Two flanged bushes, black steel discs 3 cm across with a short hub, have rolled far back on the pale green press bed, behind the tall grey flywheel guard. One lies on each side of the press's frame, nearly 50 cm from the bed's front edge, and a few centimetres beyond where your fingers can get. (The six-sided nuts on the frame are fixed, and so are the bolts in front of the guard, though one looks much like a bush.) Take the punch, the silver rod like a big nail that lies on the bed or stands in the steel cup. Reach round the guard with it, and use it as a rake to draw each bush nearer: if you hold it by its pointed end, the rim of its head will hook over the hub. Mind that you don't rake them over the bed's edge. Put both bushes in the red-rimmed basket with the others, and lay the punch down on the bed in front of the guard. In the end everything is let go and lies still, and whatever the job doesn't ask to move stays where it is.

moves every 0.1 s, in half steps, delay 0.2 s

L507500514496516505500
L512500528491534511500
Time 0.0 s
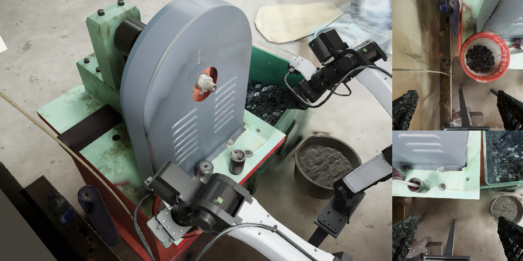C551 R577678425466589531568501573094 L486678330467589532570500572094

L521500553483560521500
L527502573477582527500
L527506588473596532500
L525508591472600533500
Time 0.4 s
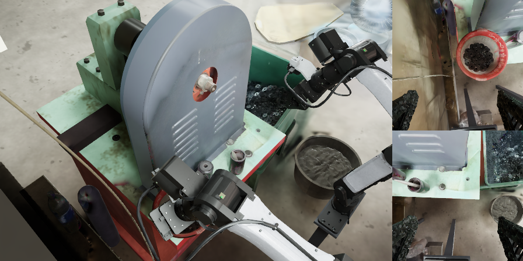C551 R577678425466589531568501573094 L490678336470589534584508553094

L521506589473596535489
L520502588477590534489
L515492572485574532479
L510486558492560527484
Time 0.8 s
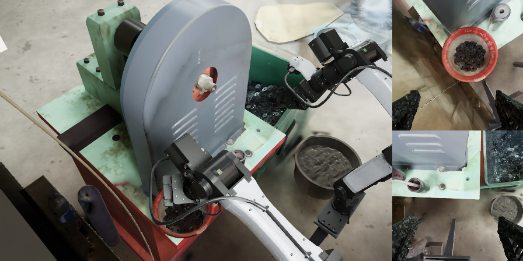C551 R577678425466589531568501573094 L495683350477591533597523505084

L508486548494548523476
L508488545494544521484
L517496561492552520479
L524504575488562522486
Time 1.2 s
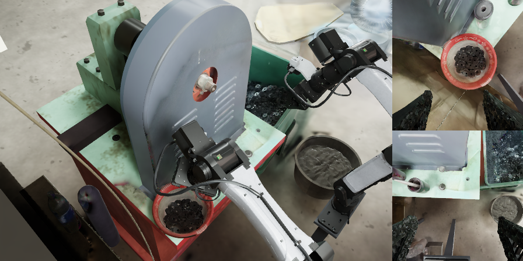C551 R577678425466589531568501573094 L497684357478591534592531478054

L539518601483580526492
L550528614481592529500
L561540623480600531500
L566550624478604532500
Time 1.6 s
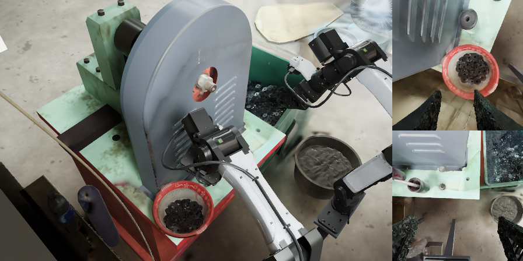C551 R577678425466589531568501573094 L502688368482593532579534449040

L574560621478604529500
L580568620478604529500
L578568602481594525500
L573562588484584523500
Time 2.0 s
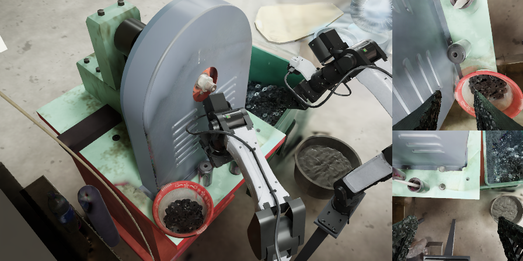C551 R577678425466589531568501573094 L515702390487596526532529410040

L554544563488564518500
L538528547493550514500
L521510527497532509500
L510498515497518507500
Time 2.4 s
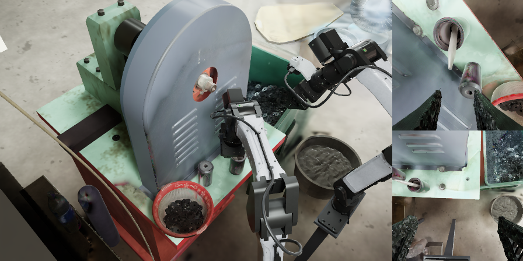C551 R577678425466589531568501573094 L525712401489597522499522403040

L506494508501510504500
L506494506499508503500
L508498502498506501500
L508498502497506502500
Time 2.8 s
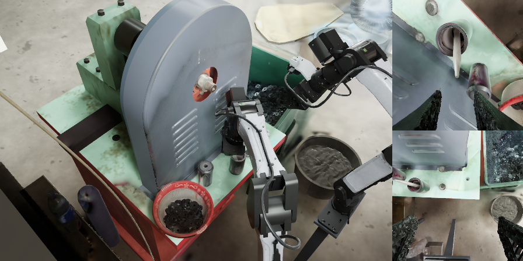C551 R577678425466589531568501573094 L526712403488597523490522403040

L507498500
L506500501
L502502496
L500504493
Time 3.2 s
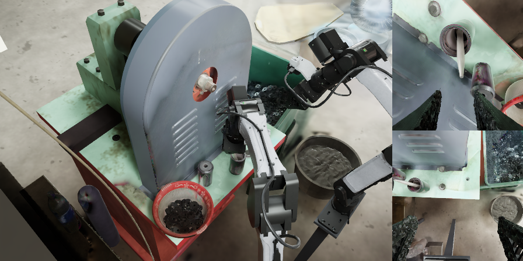C551 R577678425466589531568501573094 L527712405488596525487523404040

L500502493
L500502493
L499500496
hold
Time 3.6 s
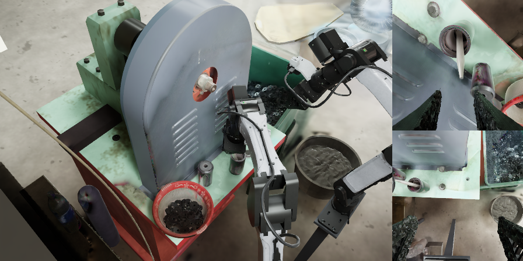C551 R577678425466589531568501573094 L527712404488596524487522403040

hold
hold
hold
L504514502502502499500
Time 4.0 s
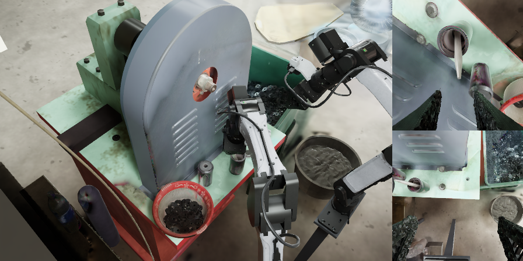C551 R577678425466589531568501573094 L527712404488597523487521403040

L509526503502506499500
L512540504502508499500
L514544507502510499500
L516536513506508501500
L515530519509506499500
L515532519507504500500
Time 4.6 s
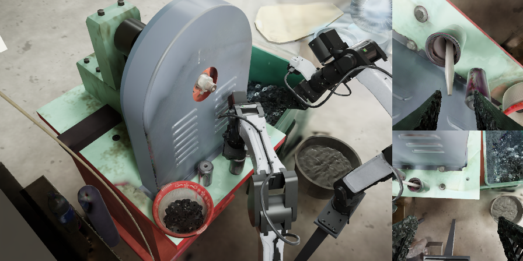C551 R577678425466589531568501573094 L528719403489597520484518403040

L514532517507502500500
L514532517507502500500
L512538514
L508528512
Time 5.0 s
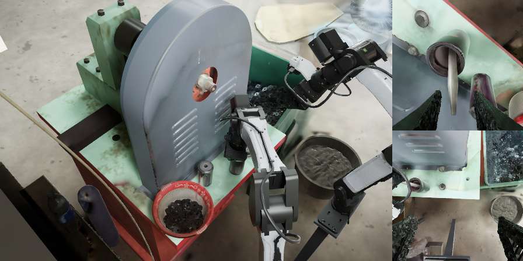C551 R577678425466589531568501573094 L530723404489597521482519404040

L504520509
L503516508
L503516505
L504516502
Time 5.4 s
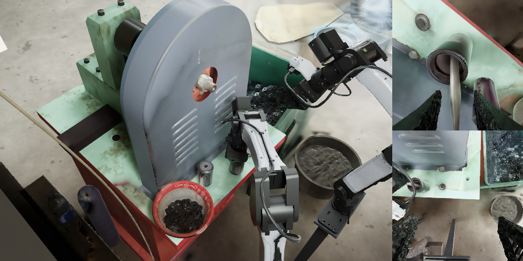C551 R577678425466589531568501573094 L531724405489597523481521404040

L503518501
L503512501
L502504503
L502500503
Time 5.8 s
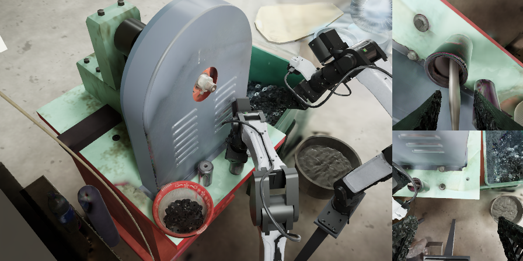C551 R577678425466589531568501573094 L531726405489597522481520404040

hold
hold
hold
hold
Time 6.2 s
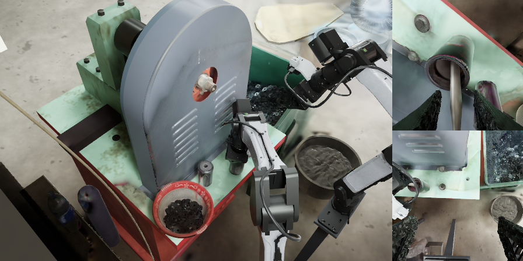C551 R577678425466589531568501573094 L531727406489597523481521404040

L499498498500498500460
L499498498500498500460
L499498498500500500483
L501498497500500500489
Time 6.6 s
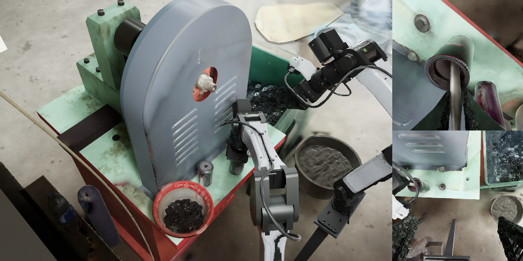C551 R577678425466589531568501573094 L531727406489597524482522404014

L501498497499500498489
L499498498500500500489
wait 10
L501474494501500504490
L504450492503500508490
L507422488506500513490
L508394487510500515490
L508370490514500517490
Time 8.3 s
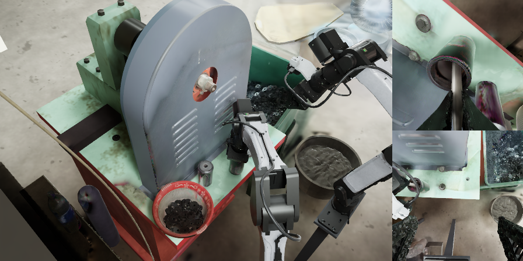C551 R577678425466589531568501573094 L532726406488597523481521404012

L506356491518498517490
L503368493516498513490
L501388490512498511490
L479414480518480498490
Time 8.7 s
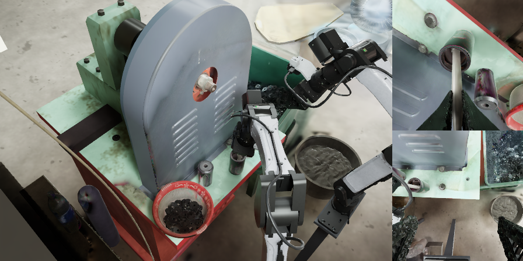C551 R577678425466589531568501573094 L534712405481594527478523405012

L461432466525464483490
L437442449537444468490
L416446443549428458490
L415446451560420453490
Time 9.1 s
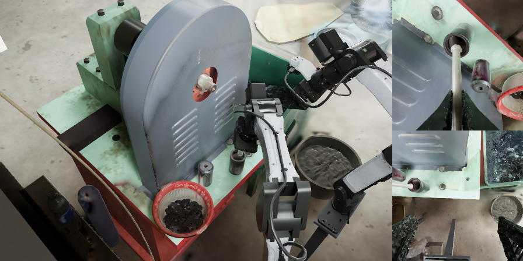C551 R577678425466589531568501573094 L530705398480594527491526404012

L422448463568418450490
L431454469569418449490
L433458468571418448490
L432460466570418451490
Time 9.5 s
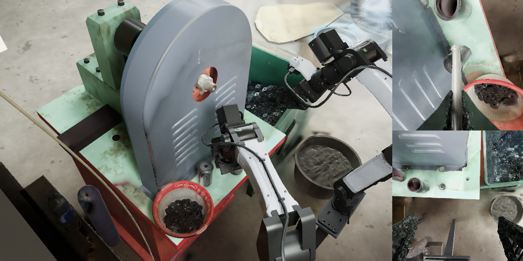C551 R577678425466589531568501573094 L514704382484591538540541418012

L431458465571418452490
L431456465571416455490
L428456464570416458490
L426456461569416459490
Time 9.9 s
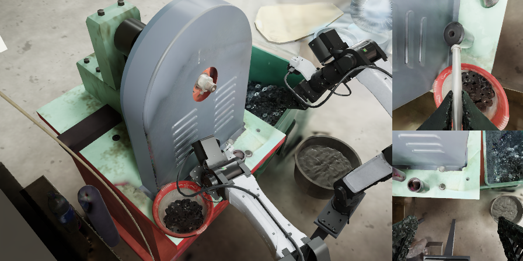C551 R577678425466589531568501573094 L503707368483585549580541457012

L422456459568414462490
L418454454565414464490
L416452450564414467490
L403456459562416471490
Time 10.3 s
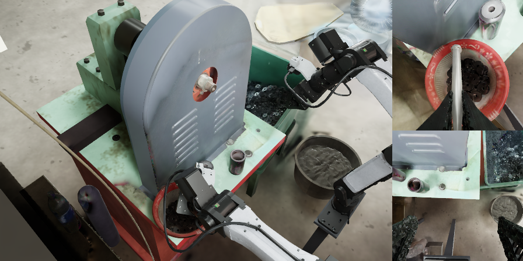C551 R577678425466589531568501573094 L493710354473579556596526510012

L392460469563420475490
L378476526555448489490
L366492580550474503490
L359506621543496514490
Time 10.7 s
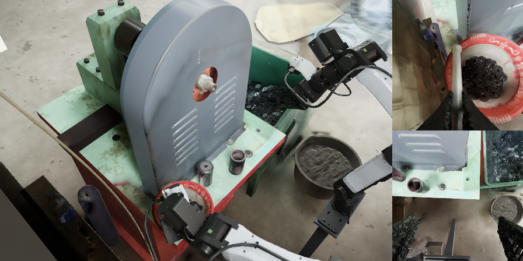C551 R577678425466589531568501573094 L481711344461574555586507551012

L355496636544504526490
L352468645546510537490
L344446655549512544490
L349440656548516543490
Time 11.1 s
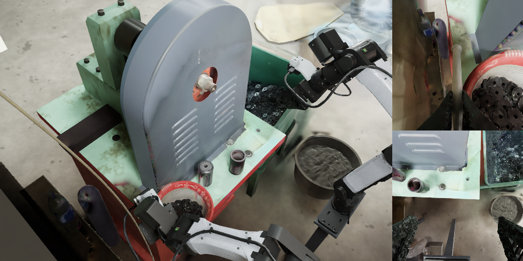C551 R577678425466589531568501573094 L465727354462573557580495560012

L363448652546520539490
L385460649539526534490
L401470648537532530490
L428484637535540527490
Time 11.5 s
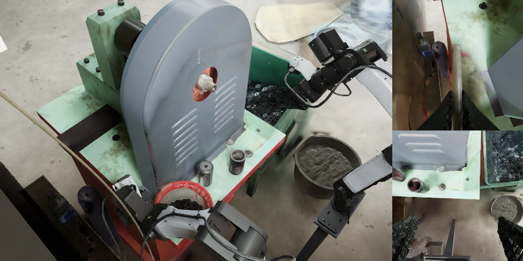C551 R577678425466589531568501573094 L445733372459563566583495556012

L447496627534548525490
L471494601528546524490
L483488583527544525490
L491464562524532525490
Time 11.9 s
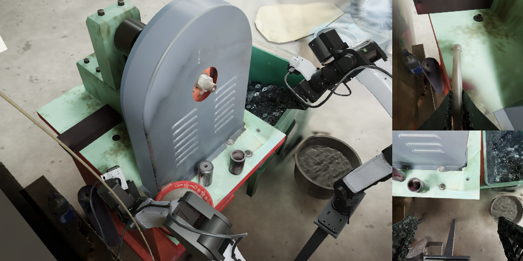C551 R577678425466589531568501573094 L435742387468556576590492544012

L488446551524524525490
L487440542521518524490
L485442539520516523490
L484446537519514521490
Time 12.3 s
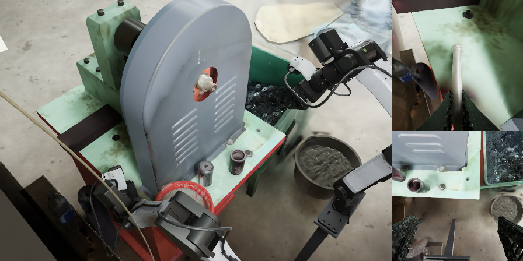C551 R577678425466589531568501573094 L435746392476553581594491534012

L485448534519512521490
L486456529515510519490
L492470520512506514490
L496484512506504508490
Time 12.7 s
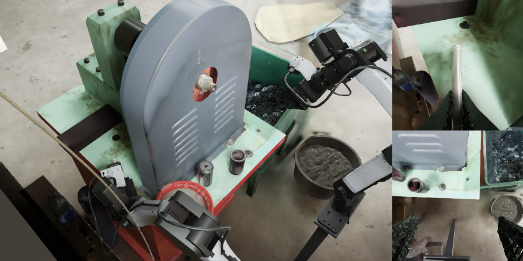C551 R577678425466589531568501573094 L434742395476548584595494530012

L499494506
hold
hold
hold
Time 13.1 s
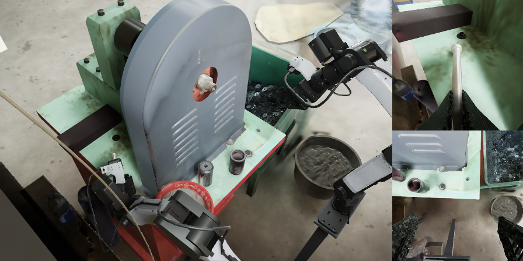C551 R577678425466589531568501573094 L433739397477544587596498527012

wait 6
L499502498
L499502498
hold
hold
hold
hold
L482502519
L463500539500500500490
L455502569502502499490
L461512586499504496490
L480526595496504491490
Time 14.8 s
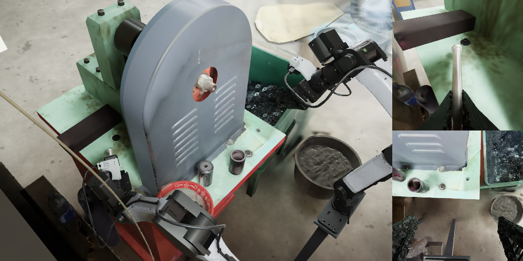C551 R577678425466589531568501573094 L428737401476541588596501527012

L498538598494502487490
L511544589493500486490
L514546582493500486490
L511540555493498486490
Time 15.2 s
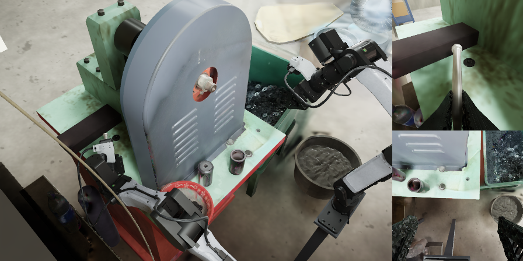C551 R577678425466589531568501573094 L423736419478538590597504523012

L505536533491496487490
L502532506490494485490
L496526493491492487490
L498526489491494487490
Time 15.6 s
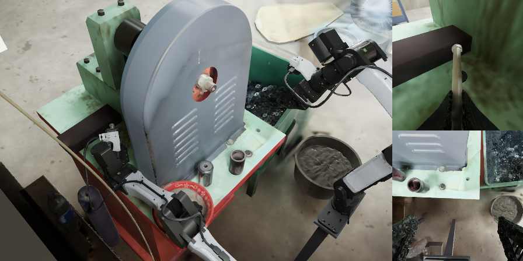C551 R577678425466589531568501573094 L425739431480538590598503520012

L498522489493494490490
L497516492497496492490
L497518492497496492490
L497502495
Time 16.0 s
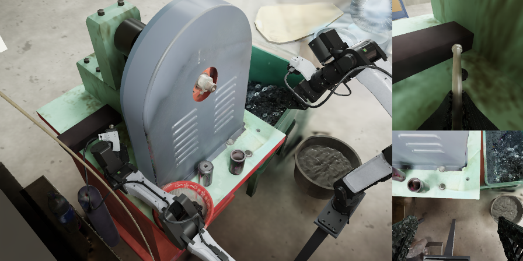C551 R577678425466589531568501573094 L425742430480541589598500522012

L495494496
L497494495
L498492497
L496488498
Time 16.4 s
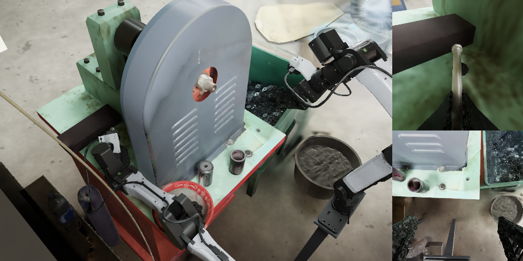C551 R577678425466589531568501573094 L425744430480543588597497523012

L494464502503500505490
L494466502503500505490
L495466503503500505490
L497470502
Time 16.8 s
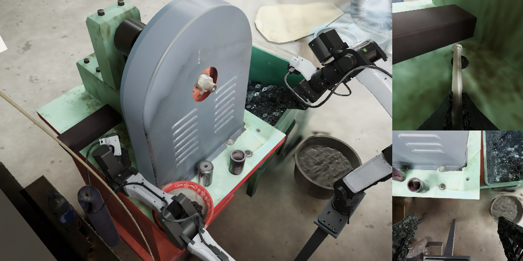C551 R577678425466589531568501573094 L425746429481544588597496523012

L498480501
L498486501
L498488501
L498488501
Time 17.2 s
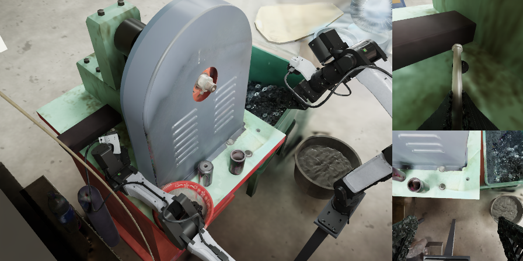C551 R577678425466589531568501573094 L425745430480543588597497523012

hold
L502508499
L502508499
L502508499
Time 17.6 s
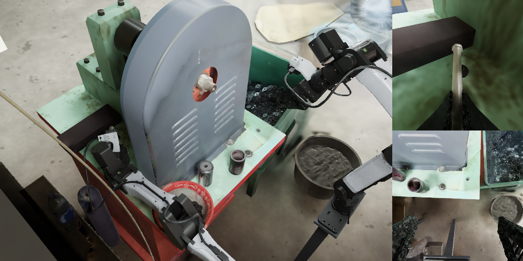C551 R577678425466589531568500573094 L425742430480542588597498523012

L502508499
L502508499
L502506499
hold
L498492501
L498486504
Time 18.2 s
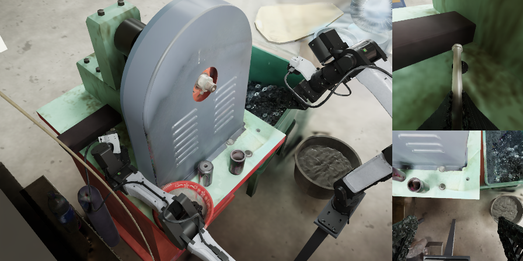C551 R577678425466589531568500573094 L425745429481544588597496523012

L498486504
L498490504
L497492502
L498492501
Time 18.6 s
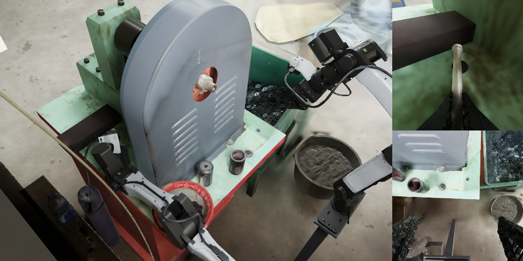C551 R577678425466589531568500573094 L425744429481544588597497523012

L498494501
L498494501
hold
hold
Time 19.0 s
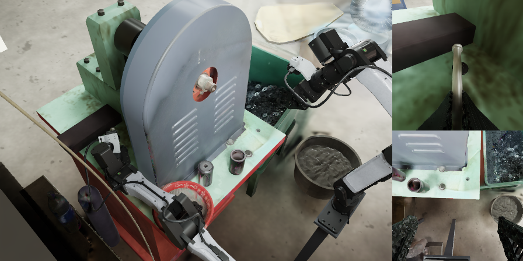C551 R577678425466589531568500573094 L425743430480543588597497523012

hold
L503498501
L506500501
L506502501
L503506501
L503514501
L503520498
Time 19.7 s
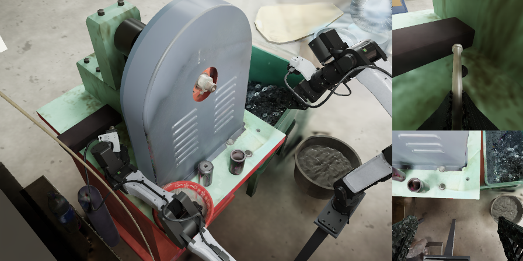C551 R577678425466589531568500573094 L425741430479541589597498523012

L503522498
L503522498
L504520499
L503516501
